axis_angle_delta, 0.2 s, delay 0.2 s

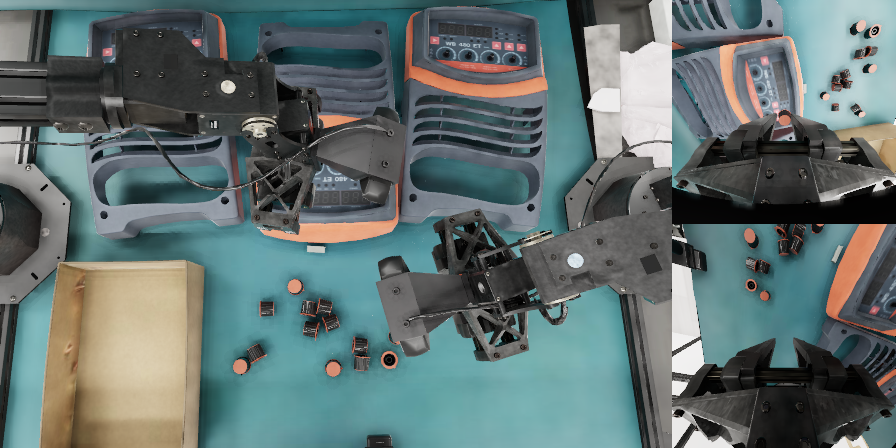R -96 -162 117, -2 10 -99, 97 25 0, 31. L 34 24 141, -2 -10 -100, -98 17 0, 20. Camera -128 -12 675, 20 -2 -98, -2 -100 1

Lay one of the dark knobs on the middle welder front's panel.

right position: -4.3 4.2 -0.4; rotation: 0.09 0.02 1.00 10.2; gripper: 3.1
left position: 0.8 -1.5 -1.2; rotation: -0.99 0.13 0.00 0.8; gripper: 0.6
